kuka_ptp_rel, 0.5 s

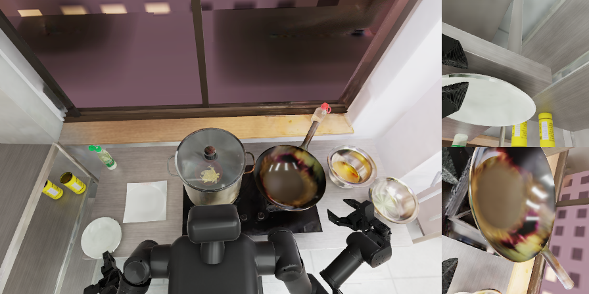R joints 19 -20 -67 -109 6 28 95, 263 -556 323, 73 38 -57, 45 -89 -2, 95. L joints 54 21 21 -90 137 -3 -9, 123 581 34, 67 42 -62, 52 32 79, 20. Camera -111 -30 1524, 51 -1 -86, -4 -100 -1

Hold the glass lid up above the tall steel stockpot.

L: PTP_REL {A1 11.29, A2 -3.13, A3 2.63, A4 -12.44, A5 1.24, A6 -1.98, A7 -0.04}
L: GRIP(27.8)
